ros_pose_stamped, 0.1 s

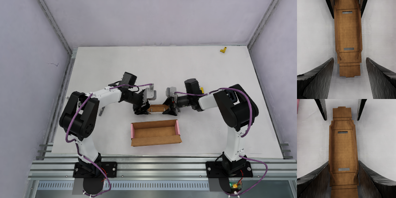R 307 -24 18, -1 94 -35, 100 1 0, 45. L 303 62 36, 0 -75 -66, -100 -1 1, 55. Camera -167 21 946, 50 4 -87, 0 -100 -4
right_pose: {position: {x: 0.3066, y: -0.0240, z: 0.0182}, orientation: {x: -0.577, y: -0.583, z: -0.403, w: 0.406}}
right_gripper: {position: 0.0450}
left_pose: {position: {x: 0.3032, y: 0.0617, z: 0.0359}, orientation: {x: 0.649, y: -0.639, z: 0.290, w: 0.294}}
left_gripper: {position: 0.0553}

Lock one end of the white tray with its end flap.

right_pose: {position: {x: 0.3041, y: -0.0241, z: 0.0168}, orientation: {x: -0.582, y: -0.591, z: -0.395, w: 0.394}}
right_gripper: {position: 0.0343}
left_pose: {position: {x: 0.3031, y: 0.0617, z: 0.0396}, orientation: {x: 0.647, y: -0.640, z: 0.293, w: 0.293}}
left_gripper: {position: 0.0558}
